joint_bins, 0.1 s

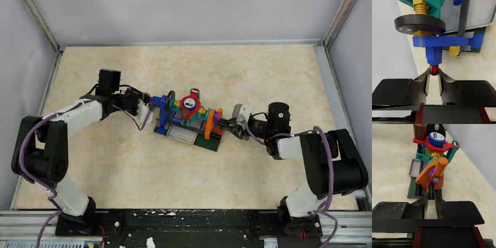R joints 8 90 25 40 -55 -38, 314 -133 80, 39 88 -25, 91 -33 26, 16. L joints -13 97 57 -9 35 97, 412 140 97, 39 -69 -61, -67 24 -70, 22. Camera -167 -35 953, 49 4 -87, 1 -100 -4

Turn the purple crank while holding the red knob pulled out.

128 128 128 128 128 128 0 128 129 129 126 128 128 0
